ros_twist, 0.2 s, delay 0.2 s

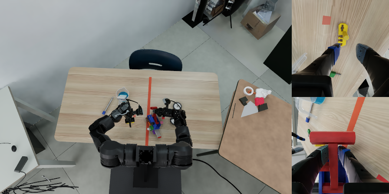R 317 -53 71, 26 79 -55, 25 -61 -75, 14. L 255 113 81, -10 -7 -99, -98 -19 11, 26. Camera -41 -6 1324, 35 1 -94, 2 -100 -1

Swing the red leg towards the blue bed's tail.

right_twist: {linear: {x: 0.000, y: 0.000, z: 0.000}, angular: {x: 0.00, y: 0.00, z: 0.00}}
right_gripper: {position: 0.000}
left_twist: {linear: {x: -0.003, y: -0.012, z: -0.007}, angular: {x: 0.00, y: -0.01, z: 0.04}}
left_gripper: {position: 0.026}
